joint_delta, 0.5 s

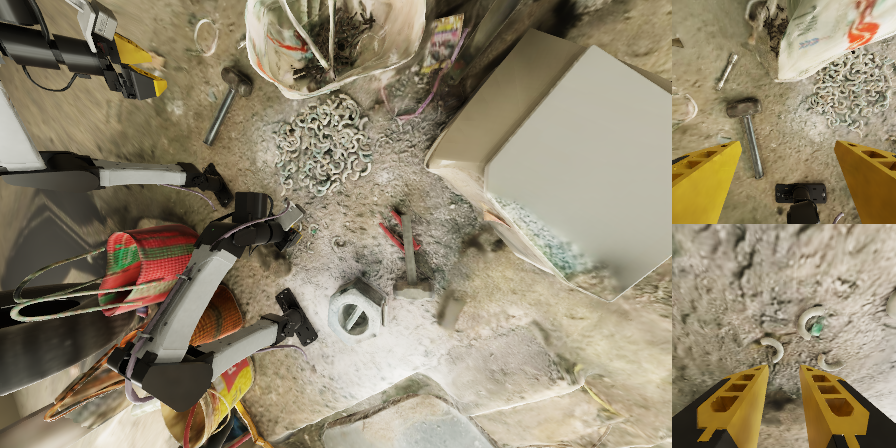R joints 48 100 66 -56 1 37, 203 -83 42, 1 0 -100, 20 -98 0, 31. L joints 13 77 100 -84 6 12, 275 356 305, 49 1 -87, -1 -100 -1, 94. Camera 502 -281 573, -30 22 -93, 73 -58 -37

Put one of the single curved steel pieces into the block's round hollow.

R516542444587501515499
